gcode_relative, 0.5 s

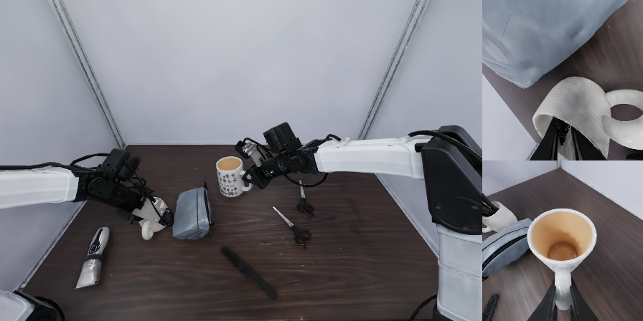R 393 -14 119, 38 63 -68, 84 -55 -4, 11. L 310 277 63, 39 -22 -89, -78 43 -45, 15. Camera -87 6 578, 78 0 -63, 0 -100 0

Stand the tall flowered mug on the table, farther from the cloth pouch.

T1 G91 G1 X-15.6 Y-46.2 Z-7.0 A0.1 B0.1 C-0.8 S0.0
T2 G91 G1 X0.7 Y0.7 Z-0.1 A0.2 B-0.3 C0.3 S0.0
